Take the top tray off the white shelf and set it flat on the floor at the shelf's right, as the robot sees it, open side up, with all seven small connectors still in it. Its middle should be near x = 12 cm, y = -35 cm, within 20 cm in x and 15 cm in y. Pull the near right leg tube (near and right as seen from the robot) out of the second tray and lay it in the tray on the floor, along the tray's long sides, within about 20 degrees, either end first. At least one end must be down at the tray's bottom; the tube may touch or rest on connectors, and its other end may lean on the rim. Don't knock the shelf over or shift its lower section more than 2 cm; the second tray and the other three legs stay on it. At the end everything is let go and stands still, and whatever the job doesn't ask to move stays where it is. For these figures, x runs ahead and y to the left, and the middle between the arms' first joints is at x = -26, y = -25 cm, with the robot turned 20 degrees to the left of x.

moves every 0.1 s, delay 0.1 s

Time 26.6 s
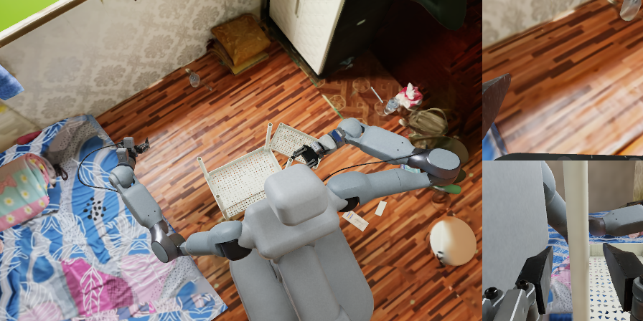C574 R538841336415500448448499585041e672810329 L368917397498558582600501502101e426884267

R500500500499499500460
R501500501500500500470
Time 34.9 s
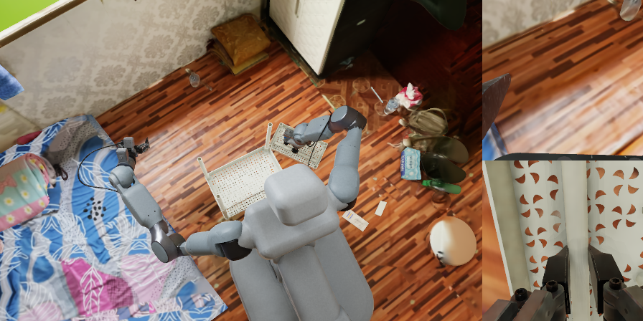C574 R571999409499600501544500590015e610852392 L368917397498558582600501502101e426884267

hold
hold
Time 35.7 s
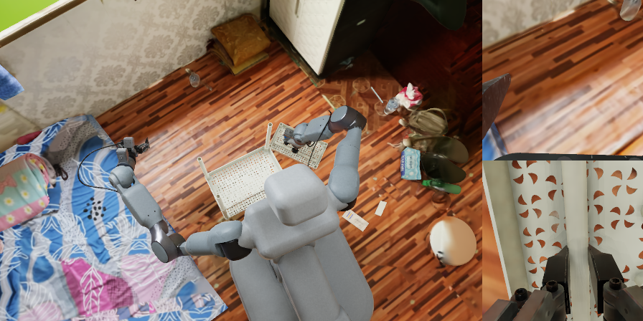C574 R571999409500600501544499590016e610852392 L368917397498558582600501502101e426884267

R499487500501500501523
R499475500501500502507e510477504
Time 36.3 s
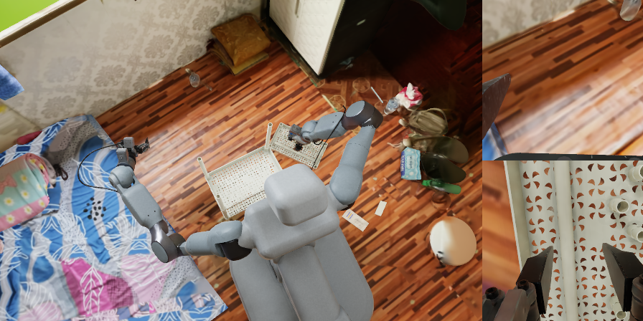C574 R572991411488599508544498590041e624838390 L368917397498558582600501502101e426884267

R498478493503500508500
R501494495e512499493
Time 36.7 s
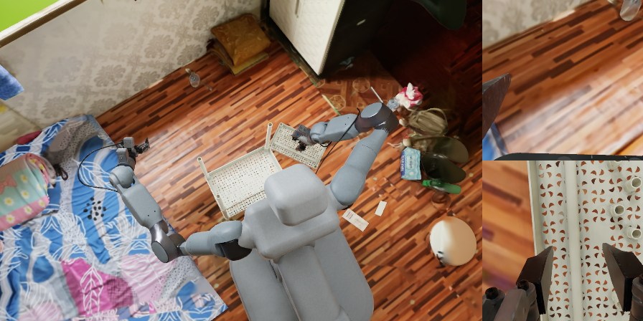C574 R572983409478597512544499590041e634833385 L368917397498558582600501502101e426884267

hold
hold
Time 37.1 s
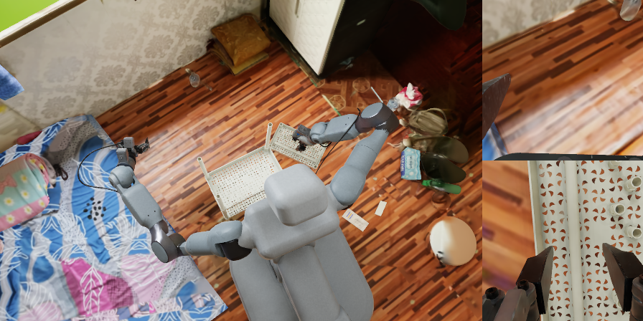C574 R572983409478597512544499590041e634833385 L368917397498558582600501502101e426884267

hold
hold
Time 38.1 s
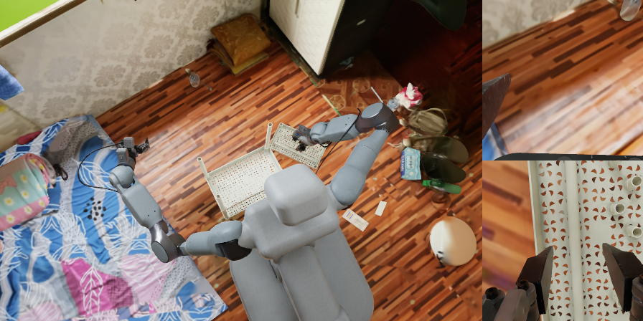C574 R572983409479597512544499590041e635833385 L368917397498558582600501502101e426884267

done
